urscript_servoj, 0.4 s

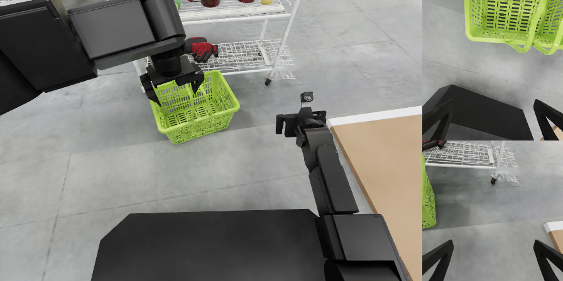R joints -5 8 0 -87 0 0 34, 601 -270 -618, 84 -9 -53, -2 -99 14, 99. L joints 73 -21 -83 86 120 89 -44, 584 109 -487, 0 0 -100, 42 -91 0, 99. Torso joints 320. Base. Camera 217 21 -100, 50 -1 -87, -2 -100 -1
servoj([-0.0807, 0.1379, -0.0046, -1.5118, 0.0000, -0.0068, 0.5900]) # right
rq_move(3) # right
servoj([1.2765, -0.3612, -1.4509, 1.5041, 2.1007, 1.5610, -0.7696]) # left
rq_move(2) # left
set_torso([0.320])
set_base([0.000, 0.000, 0.0000])

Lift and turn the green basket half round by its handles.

set_base([0.020, 0.005, -0.0095])
